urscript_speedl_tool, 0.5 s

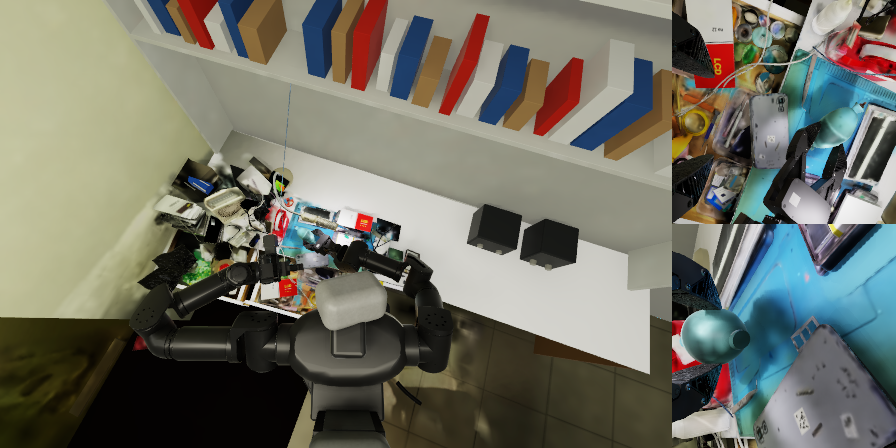R -155 1318 401, -61 64 48, -62 -1 -78, 51. L -206 1185 221, 19 96 22, 97 -21 8, 76. Camera 1369, -1 94 33, 100 1 0

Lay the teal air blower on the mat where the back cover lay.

speedl(in_tool([0.018, 0.000, 0.026, 0.00, 0.00, 0.00]), a=5) # right
rq_move(46) # right
speedl(in_tool([0.000, 0.002, 0.001, 0.00, 0.00, 0.00]), a=5) # left
rq_move(44) # left
